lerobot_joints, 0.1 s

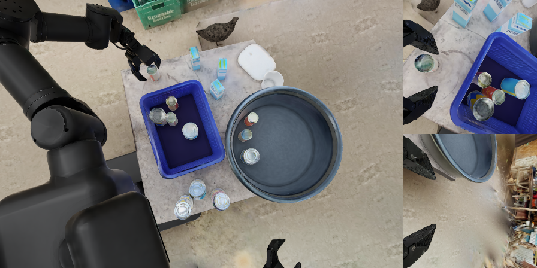R joints 7 -8 -19 -116 12 46 41, 482 -348 205, 78 19 -59, 25 -97 1, 95. L joints 82 64 40 -95 15 -6 -42, 152 529 123, 17 -30 -94, -87 -50 0, 73. Camera 239 81 1113, 4 11 -99, 95 -30 1
{"right_j1.pos": 7.1, "right_j2.pos": -7.8, "right_j3.pos": -18.9, "right_j4.pos": -115.6, "right_j5.pos": 11.7, "right_j6.pos": 46.5, "right_j7.pos": 40.9, "right_grip.pos": 100, "left_j1.pos": 81.5, "left_j2.pos": 64.1, "left_j3.pos": 39.5, "left_j4.pos": -94.8, "left_j5.pos": 15.3, "left_j6.pos": -5.7, "left_j7.pos": -41.9, "left_grip.pos": 77}

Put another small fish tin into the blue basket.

{"right_j1.pos": 7.1, "right_j2.pos": -7.8, "right_j3.pos": -18.9, "right_j4.pos": -115.6, "right_j5.pos": 11.7, "right_j6.pos": 46.5, "right_j7.pos": 40.9, "right_grip.pos": 100, "left_j1.pos": 80.0, "left_j2.pos": 65.5, "left_j3.pos": 37.7, "left_j4.pos": -90.3, "left_j5.pos": 16.1, "left_j6.pos": -8.6, "left_j7.pos": -42.2, "left_grip.pos": 77}
